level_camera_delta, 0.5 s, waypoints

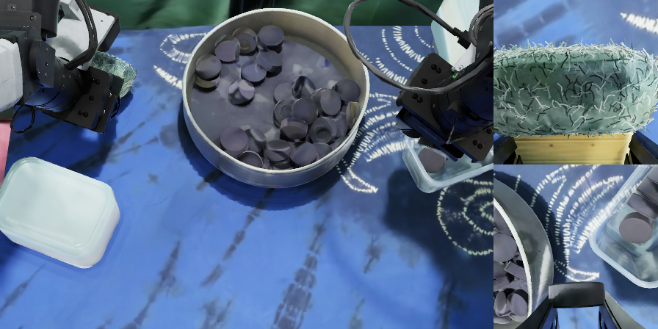R 219 599 321, -15 96 24, 82 26 -52, 30. L -163 673 391, 15 91 38, 93 -1 -36, 68. Camera 715, 5 91 41, 100 -5 0

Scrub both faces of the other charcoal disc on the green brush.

R538516498469570492470 L488521487493496503459
